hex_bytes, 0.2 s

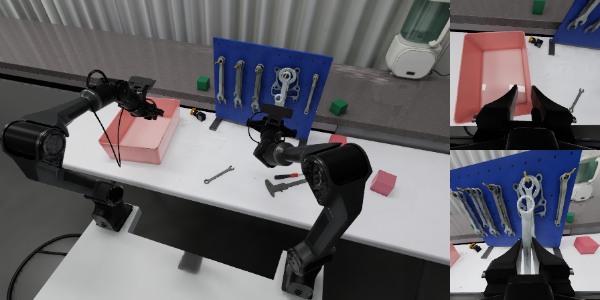R 164 544 684, 24 19 95, 96 9 -26, 16. L -263 564 723, 18 82 55, 95 0 -31, 26. Camera 765, 0 72 70, 100 0 0

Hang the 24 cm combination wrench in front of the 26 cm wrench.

8198038FE7D582C7ACFFF800800800800800800BCE
